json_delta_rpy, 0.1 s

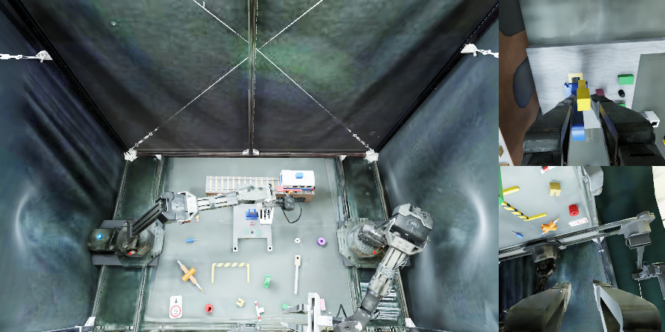R -272 -105 233, 4 89 -46, -97 15 20, 23. L 109 -48 96, 0 -1 -100, -100 -1 0, 13. Camera -228 7 1228, 44 0 -90, 0 -100 0

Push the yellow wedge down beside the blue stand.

{"right": {"grip": 0.37}, "left": {"position": {"x": -0.3, "y": 0.1, "z": 0.7}, "grip": 0.00}}
